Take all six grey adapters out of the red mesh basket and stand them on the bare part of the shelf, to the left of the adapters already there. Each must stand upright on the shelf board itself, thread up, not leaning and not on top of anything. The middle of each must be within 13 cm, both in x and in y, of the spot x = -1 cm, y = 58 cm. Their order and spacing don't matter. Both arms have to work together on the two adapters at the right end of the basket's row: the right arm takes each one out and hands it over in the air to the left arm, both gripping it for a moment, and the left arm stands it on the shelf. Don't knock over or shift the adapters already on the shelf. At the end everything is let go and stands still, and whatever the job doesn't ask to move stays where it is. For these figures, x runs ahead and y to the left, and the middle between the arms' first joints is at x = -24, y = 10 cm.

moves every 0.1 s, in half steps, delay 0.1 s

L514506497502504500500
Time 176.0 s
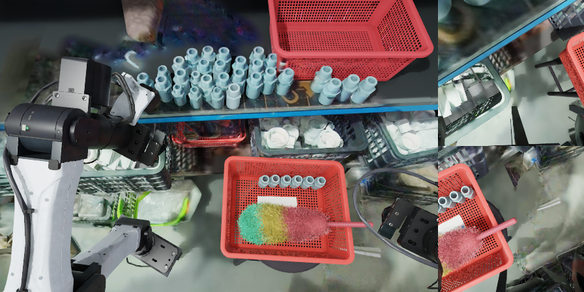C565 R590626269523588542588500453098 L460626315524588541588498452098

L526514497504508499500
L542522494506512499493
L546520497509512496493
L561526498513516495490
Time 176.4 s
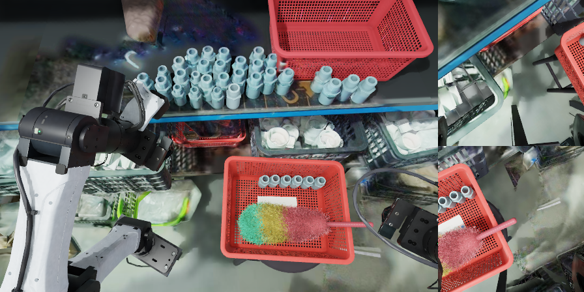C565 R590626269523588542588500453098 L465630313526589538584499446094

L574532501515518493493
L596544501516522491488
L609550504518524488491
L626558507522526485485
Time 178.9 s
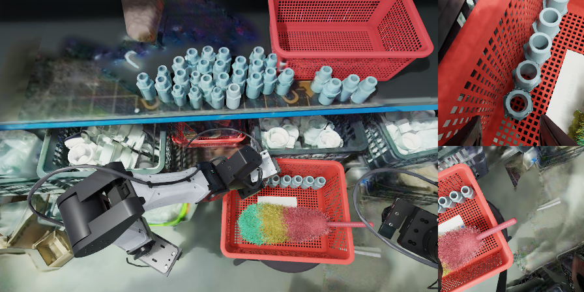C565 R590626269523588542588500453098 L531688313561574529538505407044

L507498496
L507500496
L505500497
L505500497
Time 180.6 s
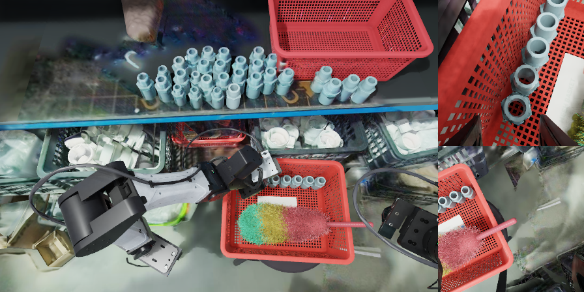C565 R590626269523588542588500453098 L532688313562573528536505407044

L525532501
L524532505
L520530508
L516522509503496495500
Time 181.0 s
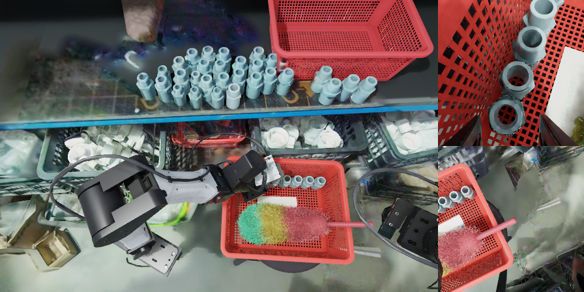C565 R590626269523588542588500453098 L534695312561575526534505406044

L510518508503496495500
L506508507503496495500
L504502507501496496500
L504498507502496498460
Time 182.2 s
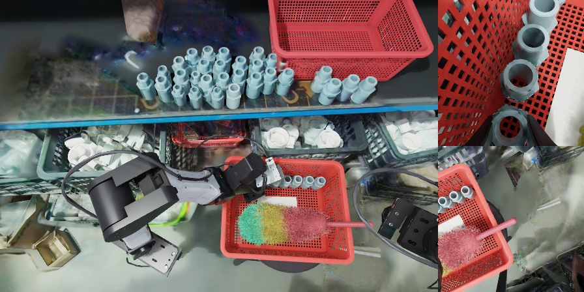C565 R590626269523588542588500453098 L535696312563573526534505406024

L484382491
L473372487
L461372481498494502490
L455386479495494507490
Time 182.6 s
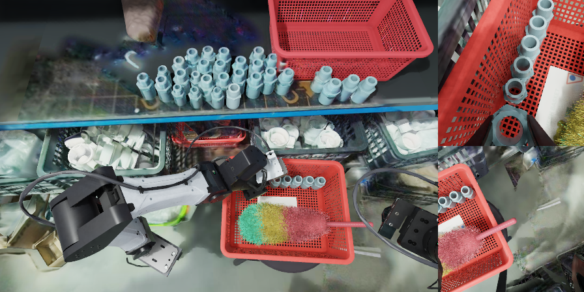C565 R590626269523588542588500453098 L534678310566570527534505406024

L450400477496494509490
L451422481494494511490
L454436483494494511490
L465478489496494509490
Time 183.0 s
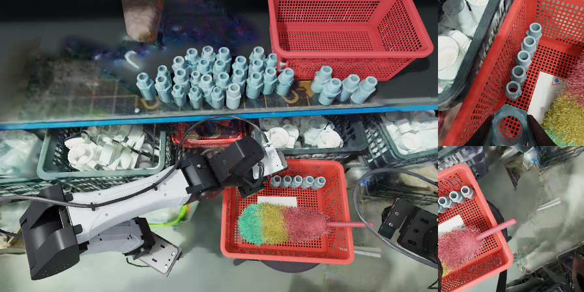C565 R590626269523588542588500453098 L530662307566570527534505406024

L474512495497494507490
L481522498497494505490
L485516499
L495494503
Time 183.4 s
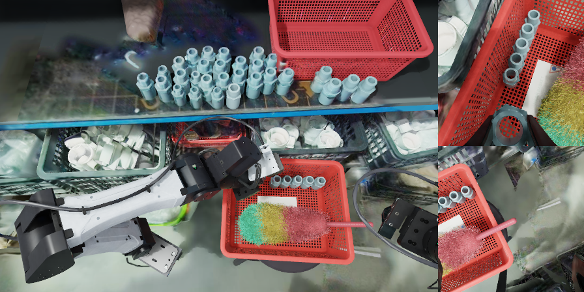C565 R590626269523588542588500453098 L527664305562574526534505406024

L499488506501496496490
L499488506501496496490
L499488504503496495490
L499488504504496497490
L497488507504496497490
L497488507502496498490
L497488505501496496490
L499488504501496496490
L499488504504496497490
L499488504504496497490
L497488507504494497490
L493474506503492495490
L489462504503488493490
L482442504502482491490
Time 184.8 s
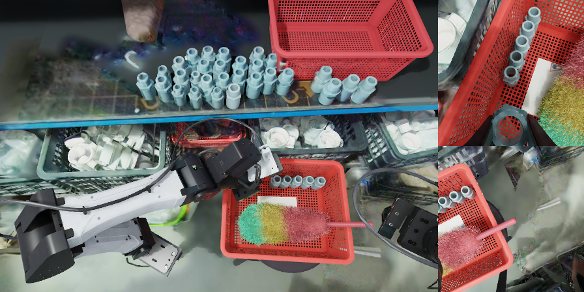C565 R590626269523588542588500453098 L526664305562574526534505406024

L478426500502478491490
L468400502504470489490
L458384504504464489490
L440368506503454487490
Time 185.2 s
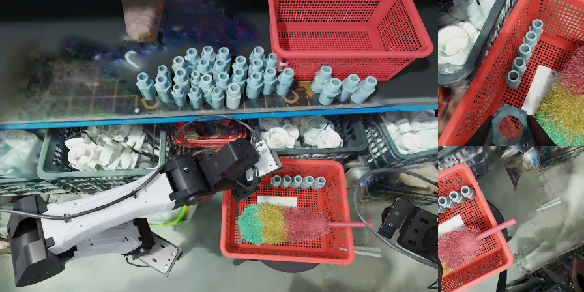C565 R590626269523588542588500453098 L524655305563571532541504409024

L424362507504448489490
L404360511504438489490
L387362515502432491490
L368372521503426495490
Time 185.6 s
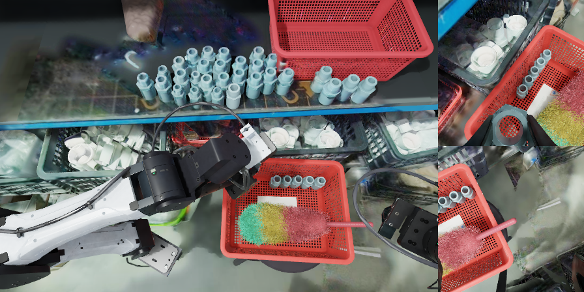C565 R590626269523588542588500453098 L518632304561564547559502419024

L352382526504422497490
L333402530504418499490
L319416535505416503490
L308440541505416505490
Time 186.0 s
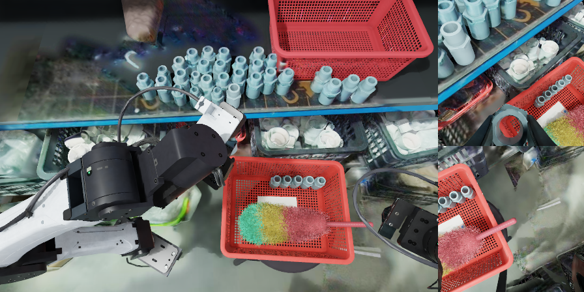C565 R590626269523588542588500453098 L501610306548558566582498442024

L303456544506416507490
L295476548504418509490
L297480544502424510490
L302482540502432508490
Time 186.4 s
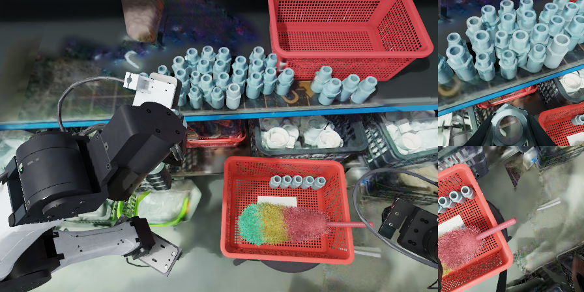C565 R590626269523588542588500453098 L470603316511558581599499487024

L320484537499446506490
L348488543497462505490
L373486557498476502490
L396494582496490501490
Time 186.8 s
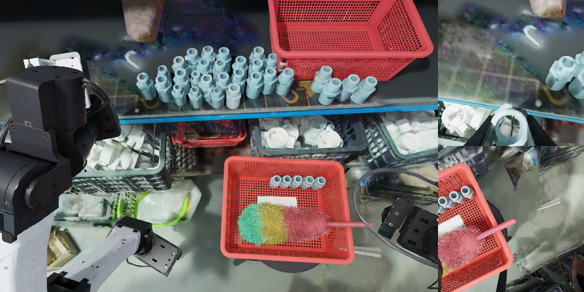C565 R590626269523588542588500453098 L439601320479559578596500526024

L402496600494496499490
L409496613493502497490
L411494616495502497490
L418498611496502499490
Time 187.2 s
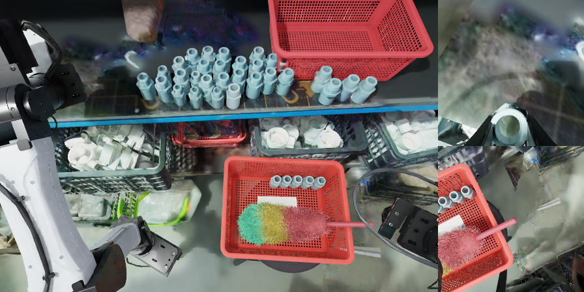C565 R590626269523588542588500453098 L420606336472568568593501537024

L426498597496502499490
L436496578498500498490
L442500565496498499490
L463514538
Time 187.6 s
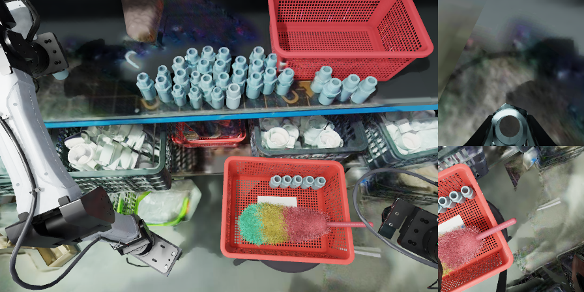C565 R590626269523588542588500453098 L407610354474573563593500538024

L479526517496498499490
L491528498
L493522495
L494506493505498503490
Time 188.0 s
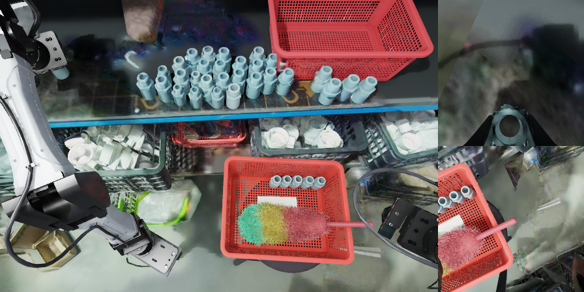C565 R590626269523588542588500453098 L404617358476577559593500538024

L496490491509498504490
L496494491507498503490
L496498491505498503490
L496502491
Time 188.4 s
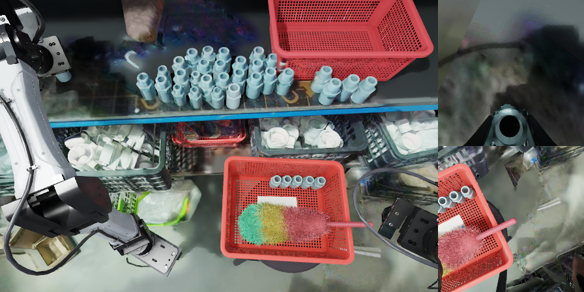C565 R590626269523588542588500453098 L404619358475576560593500538024

L496506491
L496506491
L498506488
L498506488
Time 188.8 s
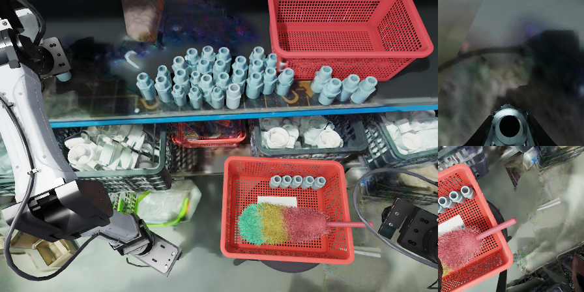C565 R590626269523588542588500453098 L403619359474574562593500538024

L498506488
L497506486
L499506486
L499506486
L499506486
L497506486
L499506486
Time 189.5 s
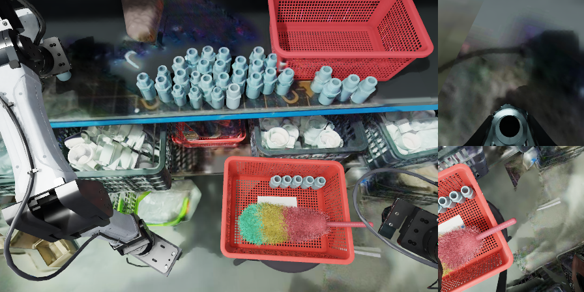C565 R590626269523588542588500453098 L403619359474574562593500538024

L499506486
L499506486
L499506486
L499510486
L499514486
L500514488
L500514488493500497490
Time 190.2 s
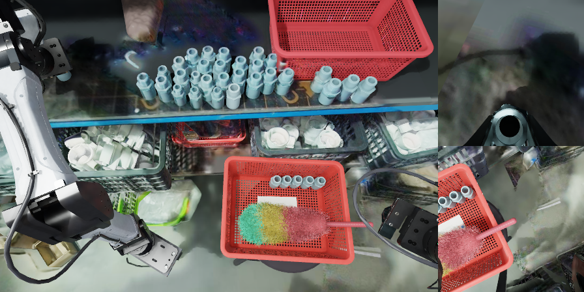C565 R590626269523588542588500453098 L403619359474573563593500538024

L500512488493500497522
L500510488493498497522
L501500485493498497519
L503486485
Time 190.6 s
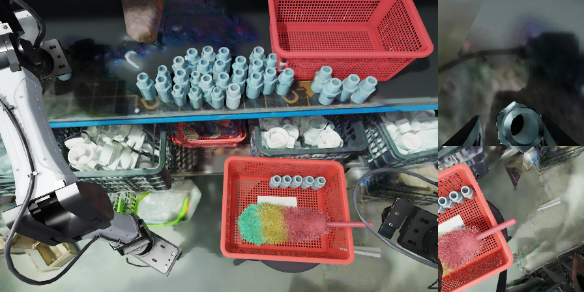C565 R590626269523588542588500453098 L403619358474573563593500538044

L509466476496500499500
L514448471500500502500
L528436458505502503500
L541432443507502505500
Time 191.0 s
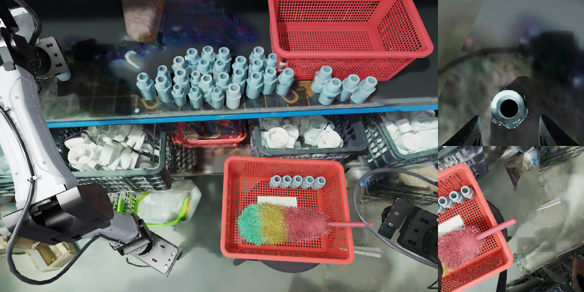C565 R590626269523588542588500453098 L405615355475574562593500538044

L566432415514504507500
L585426397522506510500
L605440383526510509500
L611458382526512509500
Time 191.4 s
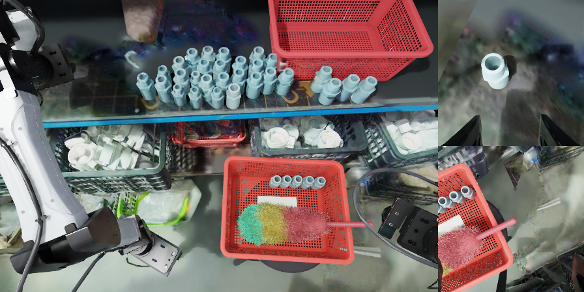C565 R590626269523588542588500453098 L415607343475569568594501533044

L620480398521518504500
L625490411517522503500
L628498427512528500500
L625506434508528500500
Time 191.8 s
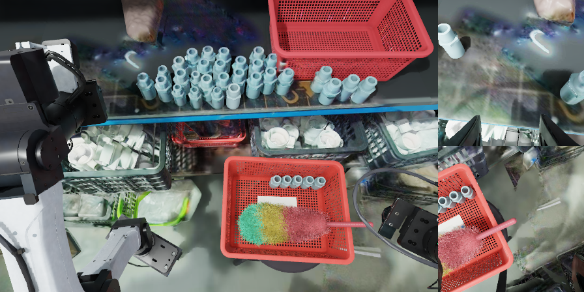C565 R590626269523588542588500453098 L440603325488560579599501514044

L620508439506526499500
L614514450504524499500
L606516458504518499500
L610518467504518499500
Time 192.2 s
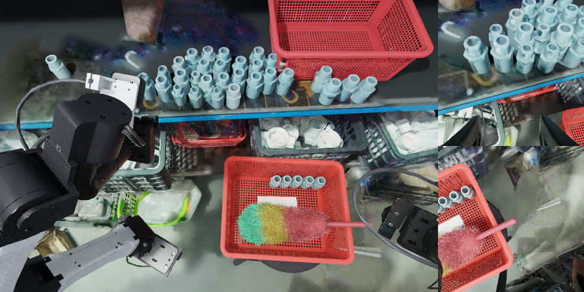C565 R590626269523588542588500453098 L467605313518558579597501478044

L618524476504524499500
L628528478502530500500
L637536480501538496500
L649538480500546492500
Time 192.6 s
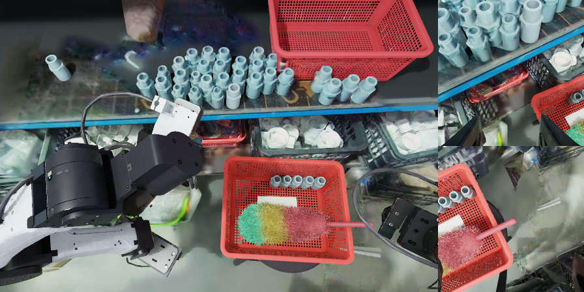C565 R590626269523588542588500453098 L487612307530562573591505458044

L653558481498552492500
L659568480496556493500
L650582484496556493500
L643588489496556493500
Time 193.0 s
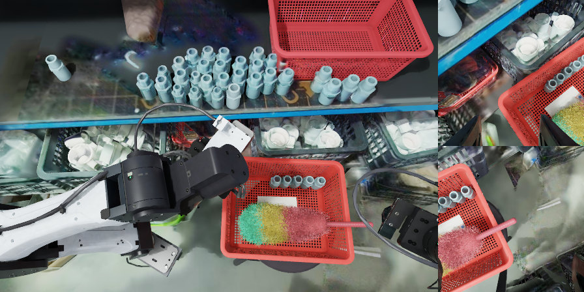C565 R590626269523588542588500453098 L508628305543567561578507438044

L628600498497552495500
L620604506499546494500
L613608512500542492500
L607608515502538489500
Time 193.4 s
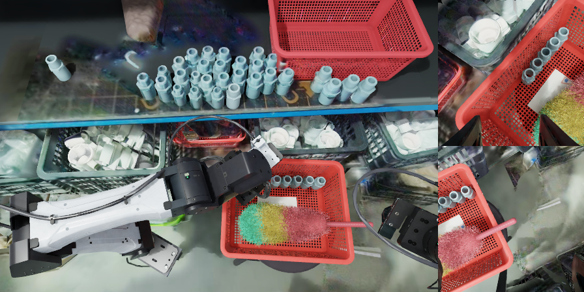C565 R590626269523588542588500453098 L522652304550574545561507421044

L599598523503530487500
L591588526505526483500
L581570528506518480500
L572560530506514480500
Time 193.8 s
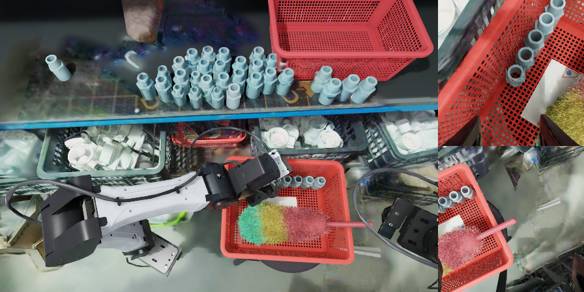C565 R590626269523588542588500453098 L532675306552578535549506413044

L563542528506510480500
L557534527507508482500
L545518521507504484500
L539510519507504486500
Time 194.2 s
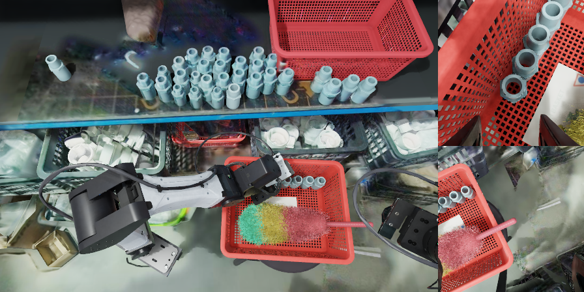C565 R590626269523588542588500453098 L537687310555577533546505411044

L529496514505502487500
L523492512504502489500
L518490509502500491500
L516492507503500493500
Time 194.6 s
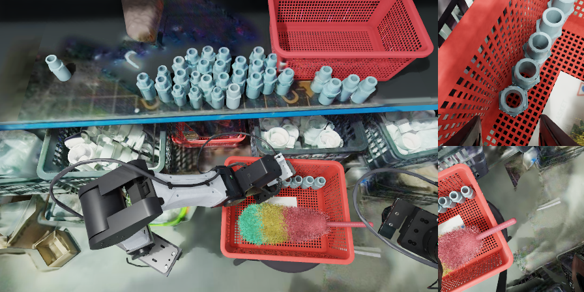C565 R590626269523588542588500453098 L540688311558574534545505411044

L513494505503500493500
L513494505
L513494505
L513494505
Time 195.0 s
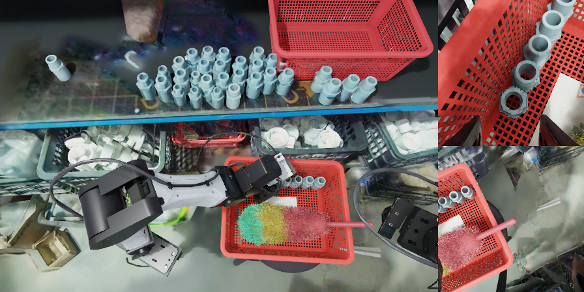C565 R590626269523588542588500453098 L540688311558574534545505411044

L513494505
L513494505
L513494505
L511494506
L511494504
L511494504
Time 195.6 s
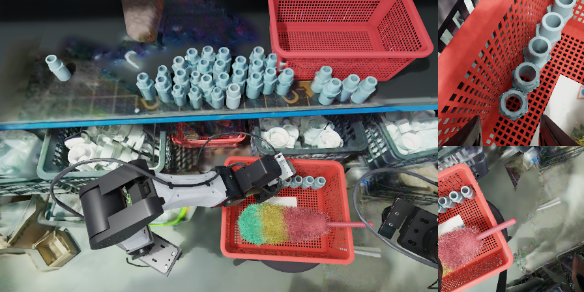C565 R590626269523588542588500453098 L540688311559573534545505411044

L509494504
L509496504
L509496504
L509496504
L509496504
L509496502
L509496502
L507494503
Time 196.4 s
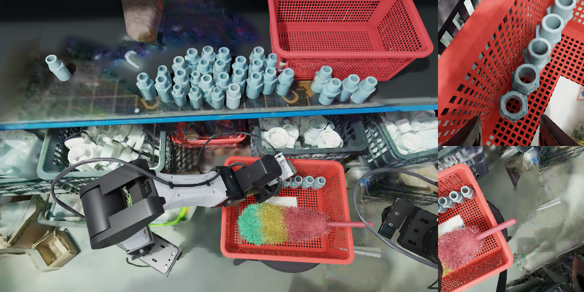C565 R590626269523588542588500453098 L541688311559573534545505411044

L507494503
L507496503
L507496503
L507496503
L507496503
L507496503
L507496503
L507496503
L504494501
L504494501
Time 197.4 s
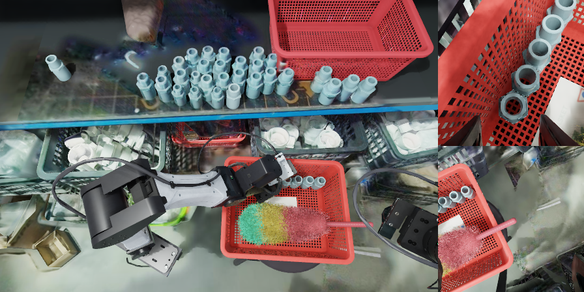C565 R590626269523588542588500453098 L541688311559573534545505411044

L504492501
L509502502
L511510502
L515526503
L517536503
L517542503
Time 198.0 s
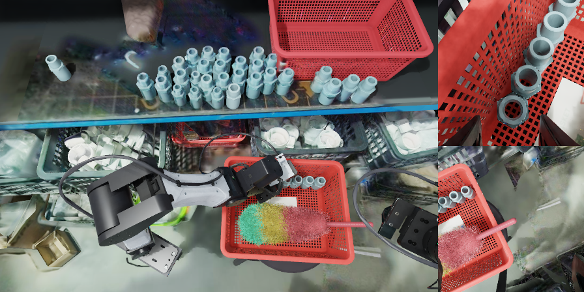C565 R590626269523588542588500453098 L542691312559573534545505411044

L513542502
L508532500
L508522500
L508508500
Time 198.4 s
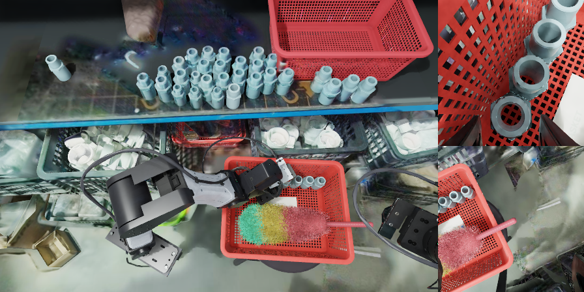C565 R590626269523588542588500453098 L543699312559574534545505411044

L506502499
L504500497500500498460
L501502496500500500460
L499504496498500500470
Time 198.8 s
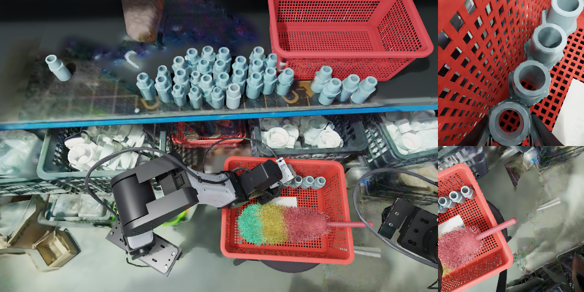C565 R590626269523588542588500453098 L544699313560572535545505411030

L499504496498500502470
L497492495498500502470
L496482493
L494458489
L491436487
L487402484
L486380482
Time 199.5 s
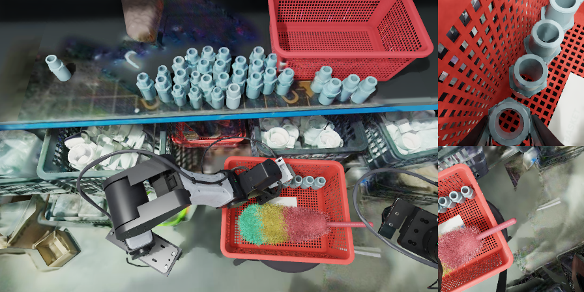C565 R590626269523588542588500453098 L542694312559573534545505411030

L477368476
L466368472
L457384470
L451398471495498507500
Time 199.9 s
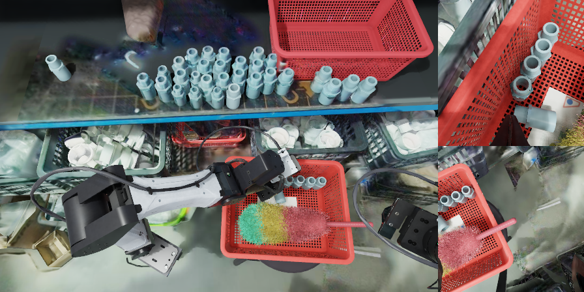C565 R590626269523588542588500453098 L541674310563570535544505410000

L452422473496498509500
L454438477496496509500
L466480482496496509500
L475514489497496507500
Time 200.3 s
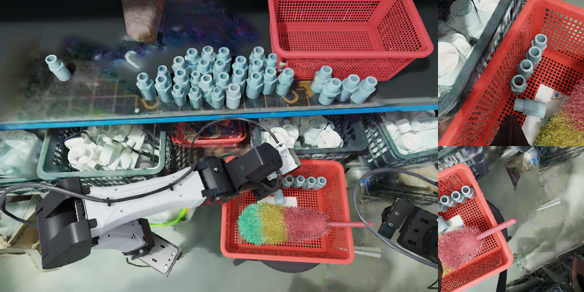C565 R590626269523588542588500453098 L536662307562570534544505410000

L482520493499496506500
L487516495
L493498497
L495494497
